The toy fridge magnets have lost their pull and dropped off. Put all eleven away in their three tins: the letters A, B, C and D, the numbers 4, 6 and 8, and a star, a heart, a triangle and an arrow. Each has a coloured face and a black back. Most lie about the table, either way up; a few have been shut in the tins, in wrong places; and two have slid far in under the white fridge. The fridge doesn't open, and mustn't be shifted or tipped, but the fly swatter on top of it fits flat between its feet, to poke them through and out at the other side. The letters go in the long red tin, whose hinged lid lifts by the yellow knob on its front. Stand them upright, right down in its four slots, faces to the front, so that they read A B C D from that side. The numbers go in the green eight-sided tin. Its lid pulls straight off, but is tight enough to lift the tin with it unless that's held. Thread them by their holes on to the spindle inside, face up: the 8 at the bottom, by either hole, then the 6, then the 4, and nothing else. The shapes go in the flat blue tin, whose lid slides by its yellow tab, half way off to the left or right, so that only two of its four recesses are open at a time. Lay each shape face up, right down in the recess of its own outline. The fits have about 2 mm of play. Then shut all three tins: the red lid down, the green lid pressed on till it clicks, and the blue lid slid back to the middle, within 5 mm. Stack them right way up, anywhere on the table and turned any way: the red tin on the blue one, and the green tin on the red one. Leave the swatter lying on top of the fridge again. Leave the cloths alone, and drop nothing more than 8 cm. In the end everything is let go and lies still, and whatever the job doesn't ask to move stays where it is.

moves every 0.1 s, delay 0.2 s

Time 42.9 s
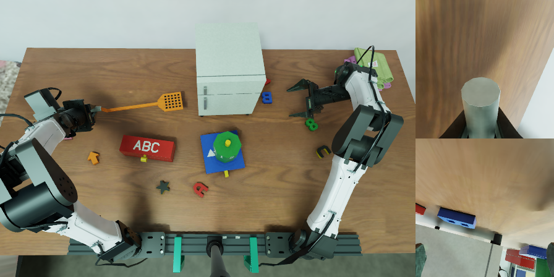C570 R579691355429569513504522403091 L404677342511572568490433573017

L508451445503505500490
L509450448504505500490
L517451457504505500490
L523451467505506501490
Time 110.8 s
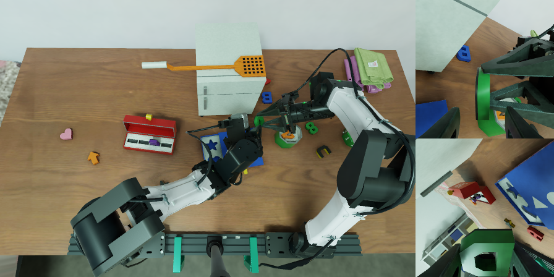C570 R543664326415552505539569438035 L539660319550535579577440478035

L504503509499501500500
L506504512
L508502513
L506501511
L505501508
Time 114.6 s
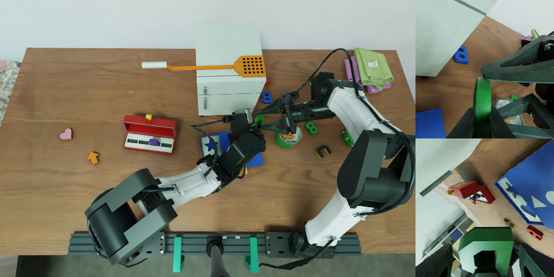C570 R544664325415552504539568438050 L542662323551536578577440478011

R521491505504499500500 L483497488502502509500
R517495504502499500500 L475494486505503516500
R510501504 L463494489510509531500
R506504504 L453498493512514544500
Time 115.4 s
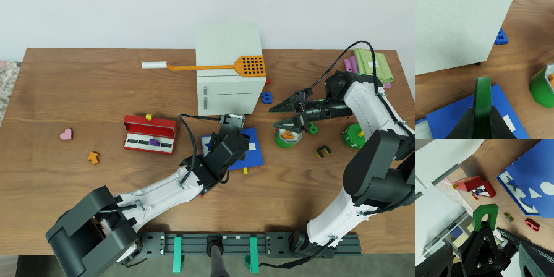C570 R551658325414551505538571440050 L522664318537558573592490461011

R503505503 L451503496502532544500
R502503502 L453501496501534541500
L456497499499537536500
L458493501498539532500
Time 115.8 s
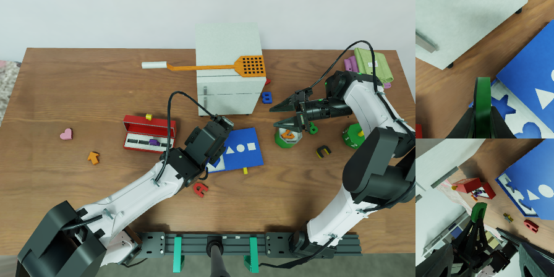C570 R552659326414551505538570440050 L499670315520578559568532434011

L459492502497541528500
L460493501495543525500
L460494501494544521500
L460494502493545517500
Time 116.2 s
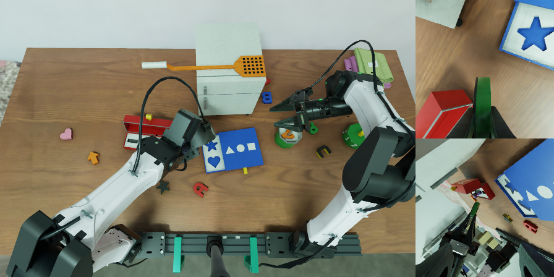C570 R552659326414551505539570440050 L481671314511590542529537412011

L464499503493541512500
L468505503493538509500
L482513502495524504500
L494516503498512500500
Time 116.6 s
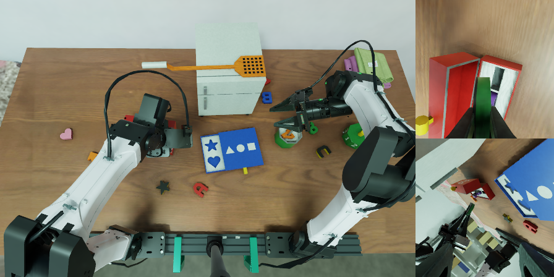C570 R552659326414551505539570440050 L467671314510595528496529404011

L502512502500505498500
L502510498
L501510494497501499500
L501509495497500499500
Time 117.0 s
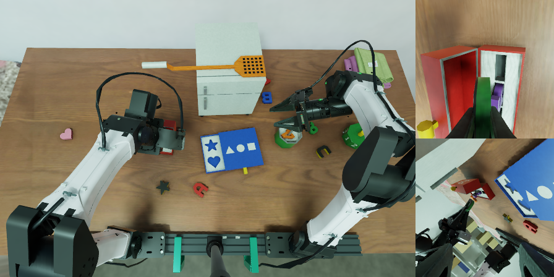C570 R552659326414551505539570440050 L466673316512595528486529405011

L501509495497500499500
L500509495497500499500
L500507496
L500504498
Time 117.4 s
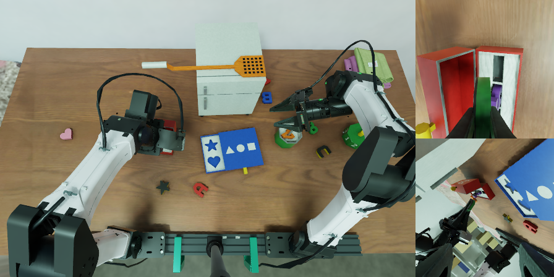C570 R552659326414551505539570440050 L466675315512596526486528405011

hold
hold
hold
hold
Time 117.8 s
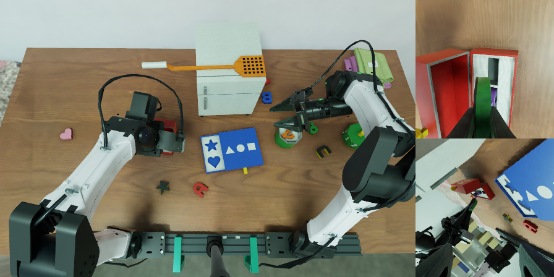C570 R552659326414551505539570440050 L466675315513596525486527405011

hold
L501503500
L502505501501501499500
L503507501
L502508500
L502508499
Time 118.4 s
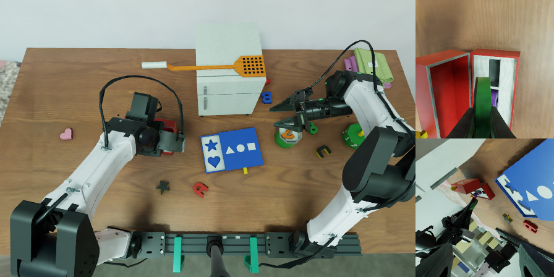C570 R552659326414551505539570440050 L466677315513595527487528405011

L501508499
L501506499
L501507499
L501507500
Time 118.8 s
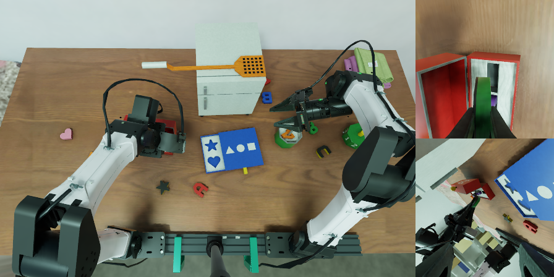C570 R552659326414551505539570440050 L466680315514595526487528405011

L501508500
L501506499
L501506499
L501507500
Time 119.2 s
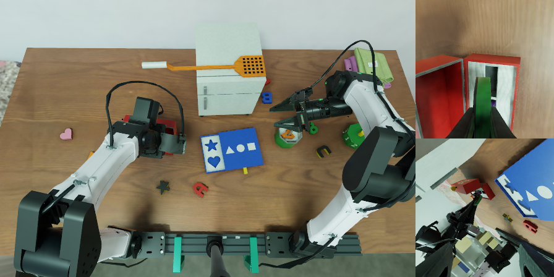C570 R552659326414551505539570440050 L466682315514596526487528405011

L501508500
L501508499
L501507499
L500504498
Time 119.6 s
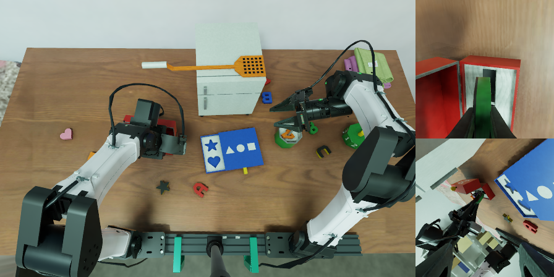C570 R552659326414551505539570440050 L466685315514596526487528405011

L499502498501501500500
L497501497
L494501495
L493502493
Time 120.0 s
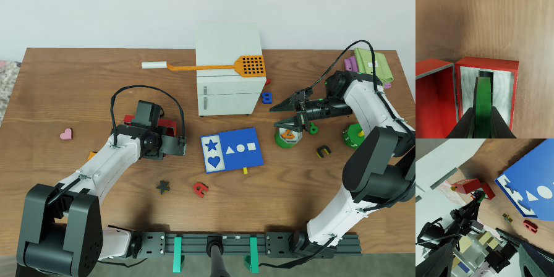C570 R552659326414551505539570440050 L466686315514595527486529405011

L491502492
L491502492
L492499495
L494498496
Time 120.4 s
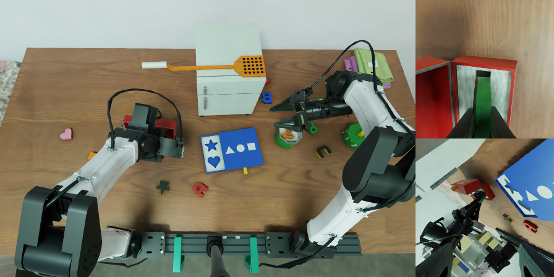C570 R552659326414551505539570440050 L465687314515595526486529405011

L495498497
L496499498497499503500
L496500499495499504500
L498501503492498506500
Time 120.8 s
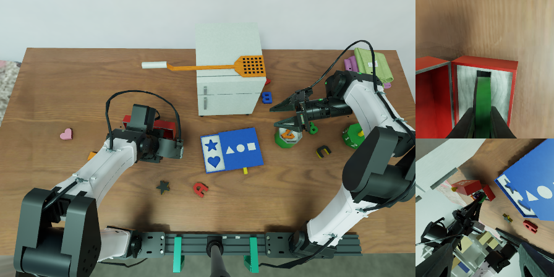C570 R552659326414551505539570440050 L464687313516595526486528405011

L499502507489498508500
L498503507491498508500
L499504507491497509500
L500504507490497510500
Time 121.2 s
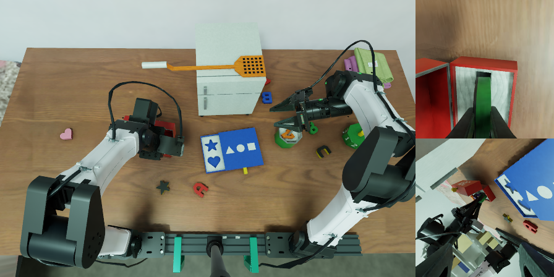C570 R552659326414551505539570440050 L465688314512598514484516403011

L500503507492497509500
L500501508494497508500
L500501508494498507500
L500500507496498506500
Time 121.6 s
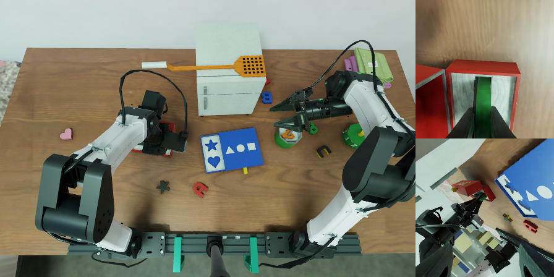C570 R552659326414551505539570440050 L465689315507600505484506401011

L500500506499499505500
L499500505501499504500
L499500505501499504500
L499500504500499504500
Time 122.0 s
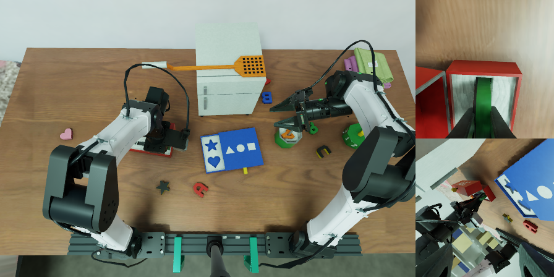C570 R552659326414551505539570440050 L465689315504600500485501401011

L499500504500499504500
L499500504501499503500
L498500504
L498499503
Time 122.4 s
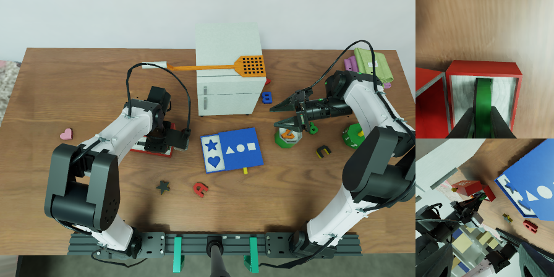C570 R552659326414551505539570440050 L466689315502600500485500401011

L498500503
L499499503
L499499503501500501514
L499499503501500501511
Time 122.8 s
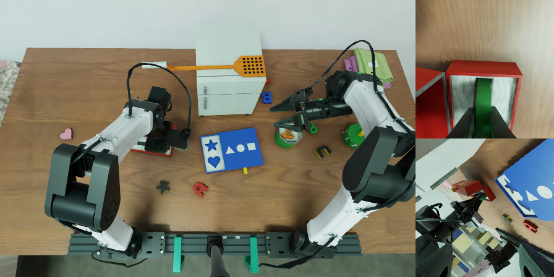C570 R552659326414551505539570440050 L465689315502600500485500401014

L499498503501500500505
L502495503
L503495503
L502495502
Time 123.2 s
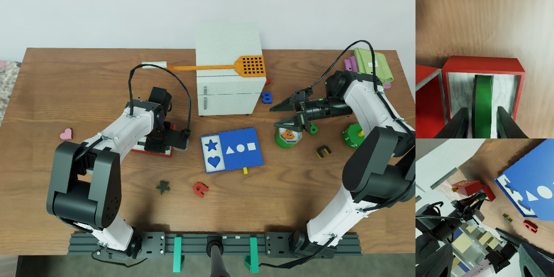C570 R552659326414551505539570440050 L464690315499600499486499401022

L503494503
L503493504502500498500
L503486503
L502480501
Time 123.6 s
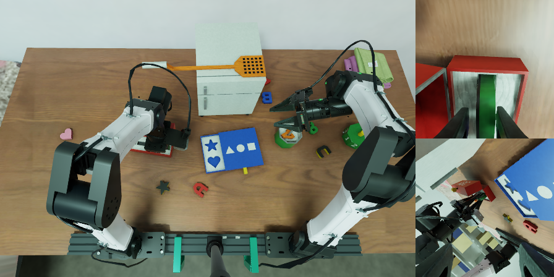C570 R552659326414551505539570440050 L465690317499600501486501401022

L502469500
L502460500
L502461493503503500540
L502466485503505501540
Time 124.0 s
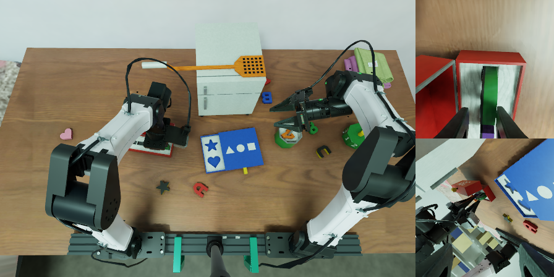C570 R552659326414551505539570440050 L465683316499600500486499401022

L501484461502512506526
L500498443503518511508
L498511425501521515500
L496515423501521516500
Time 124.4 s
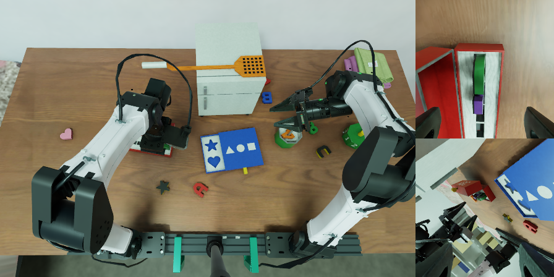C570 R552659326414551505539570440050 L466675307496600504477503403068

L495518434501518515500
L494520445502515513500
L493522466501508509500
L492522481500503505500
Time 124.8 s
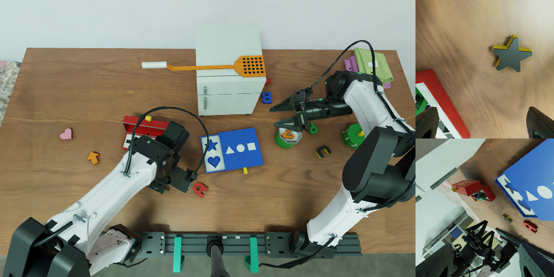C570 R552659326414551505539570440050 L468680283484598508453500412068

L492515491500500503500
L492510491498501504500
L493507491498501503500
L493507492498501503500
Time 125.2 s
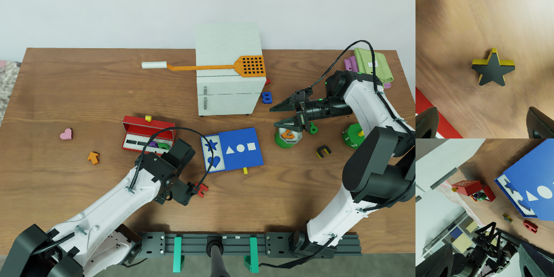C570 R552659326414551505539570440050 L468683282483598510452501412068

L493507492498501503500
L493507491498501503500
L495505493498500503500
L497502496
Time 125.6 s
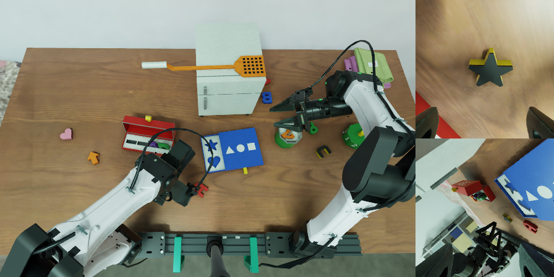C570 R552659326414551505539570440050 L467684281481598509452499412068

L498501498
L499501499
hold
hold
